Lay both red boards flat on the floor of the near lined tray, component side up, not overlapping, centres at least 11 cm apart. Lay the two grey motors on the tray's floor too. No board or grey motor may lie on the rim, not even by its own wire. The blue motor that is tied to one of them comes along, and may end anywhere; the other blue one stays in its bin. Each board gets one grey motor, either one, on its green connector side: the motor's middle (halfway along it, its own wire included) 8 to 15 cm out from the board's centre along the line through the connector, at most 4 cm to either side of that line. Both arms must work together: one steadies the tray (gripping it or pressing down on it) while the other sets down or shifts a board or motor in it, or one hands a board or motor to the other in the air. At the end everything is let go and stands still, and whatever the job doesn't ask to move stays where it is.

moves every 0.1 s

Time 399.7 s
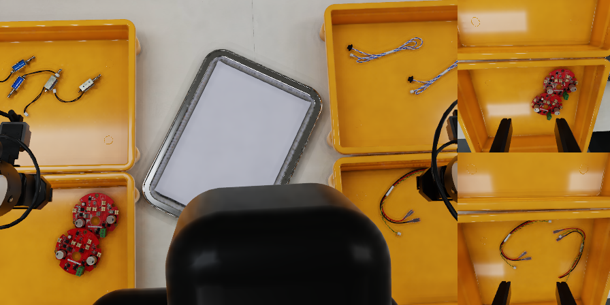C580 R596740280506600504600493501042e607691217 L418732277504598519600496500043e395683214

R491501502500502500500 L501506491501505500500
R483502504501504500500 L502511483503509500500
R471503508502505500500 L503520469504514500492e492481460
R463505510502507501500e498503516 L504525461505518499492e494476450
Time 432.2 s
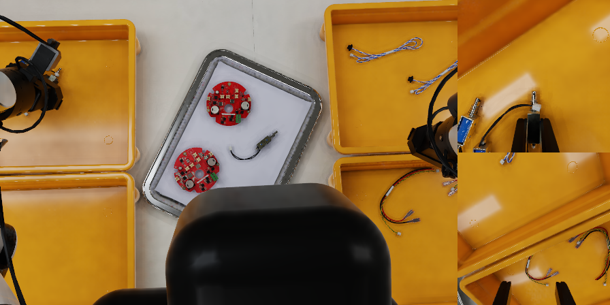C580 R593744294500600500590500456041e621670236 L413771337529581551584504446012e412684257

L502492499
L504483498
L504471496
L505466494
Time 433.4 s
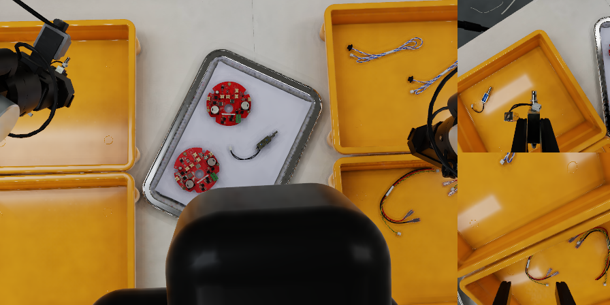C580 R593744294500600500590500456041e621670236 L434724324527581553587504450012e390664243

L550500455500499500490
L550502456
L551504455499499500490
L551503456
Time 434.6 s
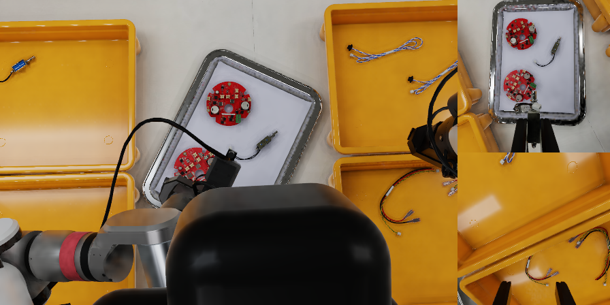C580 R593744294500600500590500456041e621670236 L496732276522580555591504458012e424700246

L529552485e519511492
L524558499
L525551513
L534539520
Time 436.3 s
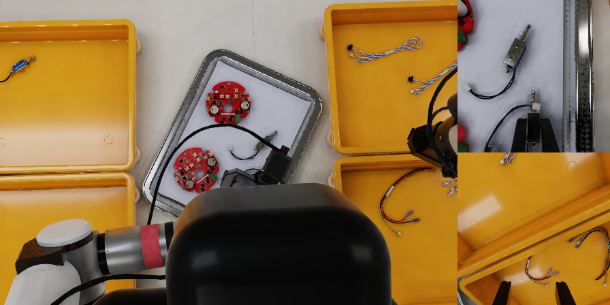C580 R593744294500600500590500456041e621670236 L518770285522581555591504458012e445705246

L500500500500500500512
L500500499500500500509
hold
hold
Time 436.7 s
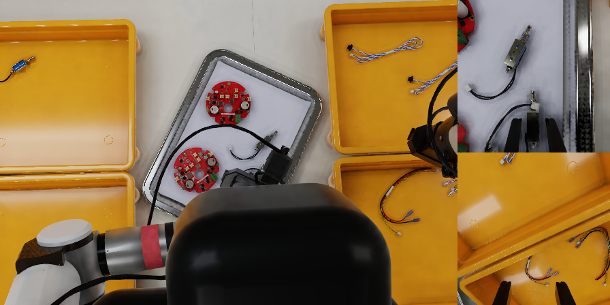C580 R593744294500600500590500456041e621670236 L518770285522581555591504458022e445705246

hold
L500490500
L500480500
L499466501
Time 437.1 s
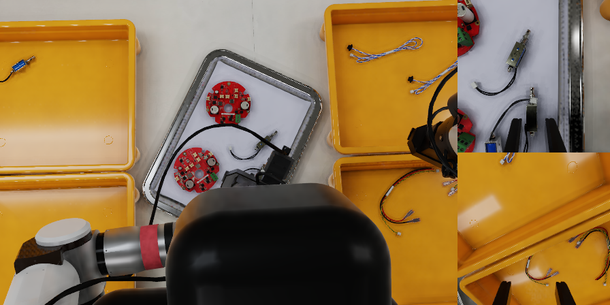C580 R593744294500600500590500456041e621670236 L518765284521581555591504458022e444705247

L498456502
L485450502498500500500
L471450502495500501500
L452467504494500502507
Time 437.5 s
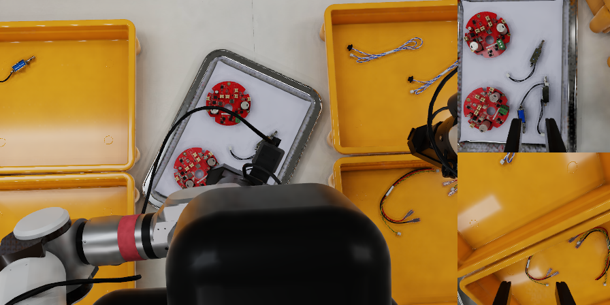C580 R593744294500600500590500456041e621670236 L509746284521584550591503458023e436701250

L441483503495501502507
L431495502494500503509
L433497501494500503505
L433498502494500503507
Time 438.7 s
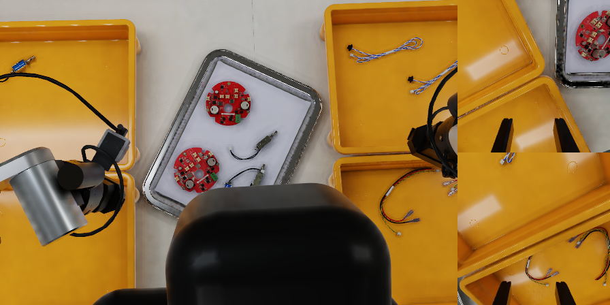C580 R593744294500600500590500456041e621670236 L447742282515594530589500455041e389668236

L495499501
hold
hold
hold
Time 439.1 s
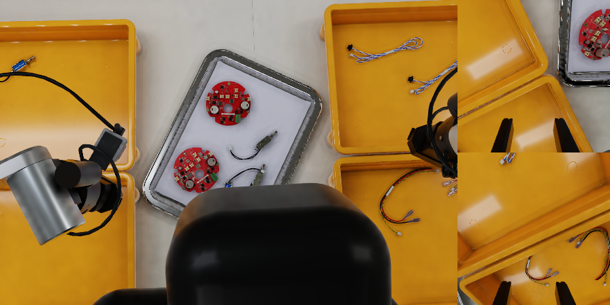C580 R593744294500600500590500456041e621670236 L446742282515594530589500455041e388667236

hold
hold
hold
hold
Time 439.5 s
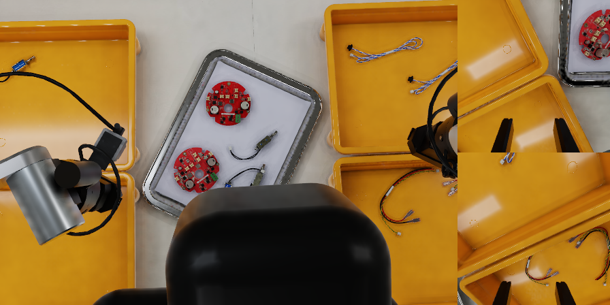C580 R593744294500600500590500456041e621670236 L446742282515594530589500455041e388667236

hold
hold
hold
hold
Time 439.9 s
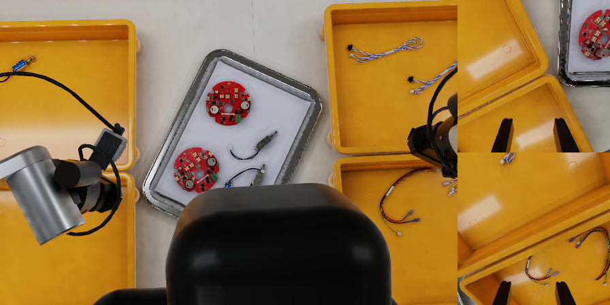C580 R593744294500600500590500456041e621670236 L446742282515594530589500455041e388667236

done
